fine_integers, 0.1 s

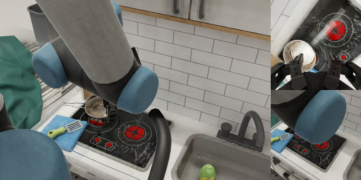R 360 77 67, 15 9 -98, -78 -61 -17, 54. Camera -151 -222 581, 73 32 -61, 40 -92 0
36022,7733,6690,-26864,13158,-1443,5373

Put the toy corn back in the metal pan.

37288,2503,6020,-27354,12484,-2130,5396
